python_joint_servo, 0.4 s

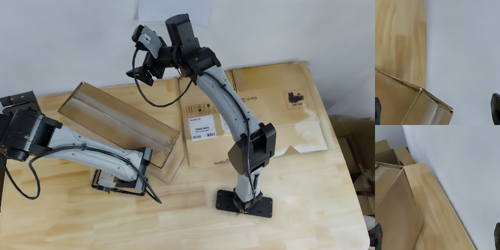R joints 39 108 111 -35 -43 -22, 321 184 341, 4 92 -40, 100 -6 -3, 97. L joints 88 58 98 -93 29 -40, 85 392 377, 49 51 -70, 68 28 68, 97. Camera -99 -40 970, 36 6 -93, 16 -99 0
right.servo_j([0.688, 1.887, 1.935, -0.614, -0.745, -0.380])
right.gripper.move(0.097)
left.servo_j([1.536, 1.016, 1.715, -1.622, 0.498, -0.705])
left.gripper.move(0.097)

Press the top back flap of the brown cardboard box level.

right.gripper.move(0.098)
left.servo_j([1.524, 1.016, 1.705, -1.616, 0.497, -0.707])
left.gripper.move(0.098)
